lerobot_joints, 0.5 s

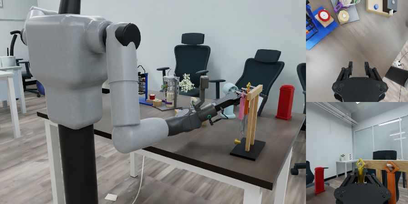R joints -13 16 4 -95 -5 -26 -57, 390 -513 203, 51 -72 46, -81 -59 -3, 14. L joints -120 52 129 -84 -92 51 -44, 467 189 208, 6 -57 -82, -69 -62 38, 32. Camera -606 -781 417, 79 56 -26, 58 -81 0
{"right_j1.pos": -13.1, "right_j2.pos": 15.9, "right_j3.pos": 4.4, "right_j4.pos": -95.3, "right_j5.pos": -5.5, "right_j6.pos": -25.5, "right_j7.pos": -57.1, "right_grip.pos": 19, "left_j1.pos": -119.8, "left_j2.pos": 51.6, "left_j3.pos": 129.1, "left_j4.pos": -83.9, "left_j5.pos": -92.5, "left_j6.pos": 50.6, "left_j7.pos": -44.5, "left_grip.pos": 44}

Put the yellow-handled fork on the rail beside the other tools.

{"right_j1.pos": -12.5, "right_j2.pos": 17.0, "right_j3.pos": 5.3, "right_j4.pos": -93.1, "right_j5.pos": -3.9, "right_j6.pos": -27.2, "right_j7.pos": -56.1, "right_grip.pos": 0, "left_j1.pos": -119.8, "left_j2.pos": 51.6, "left_j3.pos": 129.1, "left_j4.pos": -83.9, "left_j5.pos": -92.5, "left_j6.pos": 50.6, "left_j7.pos": -44.5, "left_grip.pos": 45}
